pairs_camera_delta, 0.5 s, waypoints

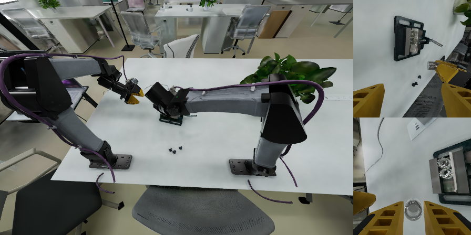R -87 -67 541, -34 -17 92, 72 58 38, 19. L -209 -108 557, 80 39 46, 59 -39 -70, 65. Camera 554, -2 -55 -83

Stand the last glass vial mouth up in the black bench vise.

R: position x=+21 y=+0 z=+10 rotation rx=-1.8 ry=+14.2 rz=-12.5 grip=-4 | L: position x=-17 y=+3 z=+9 rotation rx=+19.3 ry=+7.7 rz=+17.2 grip=+9
